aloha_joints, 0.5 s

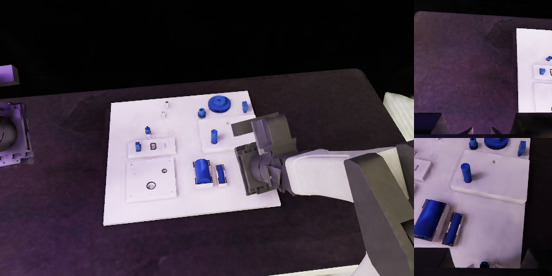R joints 6 87 39 1 0 0, 344 -210 34, 67 8 -74, 12 -99 0, 29. L joints -4 87 78 -41 -3 -3, 378 227 192, 64 0 -77, 0 -100 0, 25. Camera -128 -10 731, 67 -14 -73, -21 -98 -1
[-0.073, 1.514, 1.360, -0.724, -0.049, -0.055, 0.34, 0.113, 1.515, 0.674, 0.011, -0.002, -0.003, 0.39]

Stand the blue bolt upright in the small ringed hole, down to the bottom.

[-0.073, 1.514, 1.360, -0.724, -0.049, -0.055, 0.34, 0.113, 1.514, 0.688, -0.003, -0.002, -0.003, 0.00]
